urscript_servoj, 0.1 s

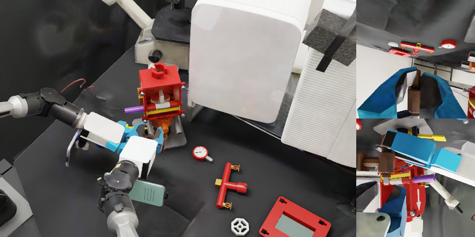R joints 57 64 -40 -64 29 38, 346 -43 215, 80 36 -48, -38 92 6, 30. L joints -6 92 -51 -75 54 54, 333 -39 131, 30 -83 -46, 89 42 -18, 11. Camera -191 -482 1119, 53 34 -78, 54 -84 0
servoj([0.9944, 1.1241, -0.6922, -1.1183, 0.5049, 0.6565]) # right
rq_move(199) # right
servoj([-0.1130, 1.5970, -0.8937, -1.3039, 0.9429, 0.9340]) # left
rq_move(233) # left

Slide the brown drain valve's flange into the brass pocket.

rq_move(197) # right
servoj([-0.1160, 1.5926, -0.8819, -1.3288, 0.9589, 0.9459]) # left
rq_move(255) # left
